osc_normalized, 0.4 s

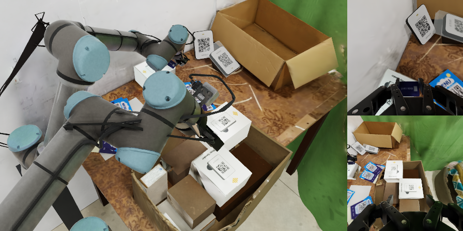R 379 -269 431, 47 2 -88, 2 -100 -1, 88. L 733 303 132, 27 44 -86, 37 -87 -33, 52. Camera -18 -615 1126, 41 50 -76, 77 -63 0

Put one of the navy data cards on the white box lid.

[0.000, 0.000, 0.000, 0.000, 0.000, 0.000, -1.00, -0.018, 0.033, -0.009, 0.006, 0.002, 0.007, 0.73]
